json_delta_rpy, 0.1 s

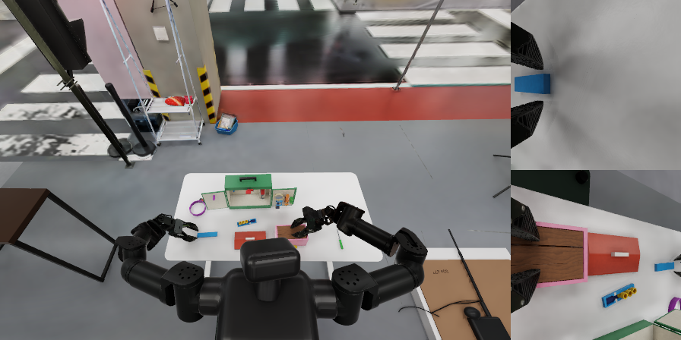R 375 -150 106, -3 67 -74, 100 5 0, 35. L 386 388 18, 5 -64 -76, 100 8 1, 40. Camera -114 14 1263, 62 3 -79, 2 -100 -2

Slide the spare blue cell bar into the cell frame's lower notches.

{"right": {"position": {"x": 0.0, "y": -4.6, "z": 4.2}, "grip": 0.38}, "left": {"position": {"x": 0.4, "y": 0.5, "z": 1.1}, "grip": 0.42}}
